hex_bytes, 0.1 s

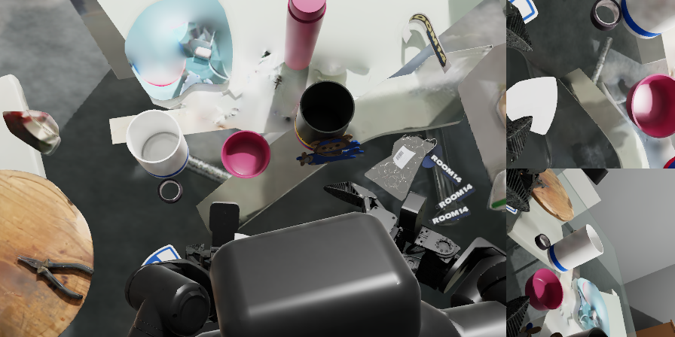R 90 1124 170, -86 25 45, 51 43 75, 94. L -56 1229 96, -3 94 33, 100 4 -4, 77. Camera 1275, 0 98 20, 100 0 0

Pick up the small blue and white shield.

7FD7CF8168D67C484A0007DF82881D7EE79C835200
